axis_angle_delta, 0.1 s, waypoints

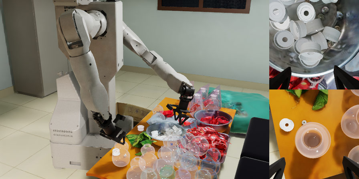R 219 -499 170, 26 43 -87, 86 -51 0, 88. L 534 -113 118, -22 -9 -97, -41 91 1, 66. Base. Camera 527 -1786 935, -15 93 -34, 99 16 0

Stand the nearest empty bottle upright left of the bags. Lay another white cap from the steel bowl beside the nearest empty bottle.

right position: 0.4 0.6 -0.5; rotation: 0.61 -0.79 -0.04 0.7; gripper: 8.9
left position: 0.2 0.0 -0.6; rotation: 0.19 0.89 -0.42 0.6; gripper: 6.8
base: 0.0 0.0 0.0
